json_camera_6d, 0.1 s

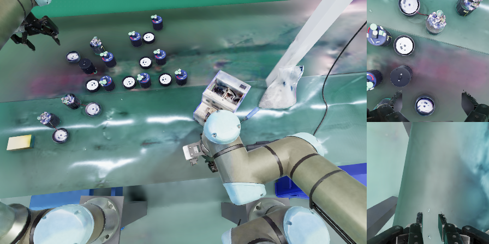R 87 126 688, 0 37 93, -28 -89 35, 26. L -528 -295 726, 0 37 93, -94 31 -12, 87. Camera 764, -1 -37 -93
{"right": {"position": [0.087, 0.126, 0.688], "rotation": [-0.961, 0.259, -0.101, -0.278, -0.893, 0.355], "gripper": 0.026}, "left": {"position": [-0.528, -0.295, 0.726], "rotation": [0.332, 0.877, -0.347, -0.943, 0.309, -0.121], "gripper": 0.087}}

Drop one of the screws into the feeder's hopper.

{"right": {"position": [0.087, 0.130, 0.689], "rotation": [-0.962, 0.255, -0.101, -0.274, -0.894, 0.355], "gripper": 0.026}, "left": {"position": [-0.528, -0.295, 0.727], "rotation": [0.332, 0.877, -0.347, -0.943, 0.309, -0.121], "gripper": 0.088}}
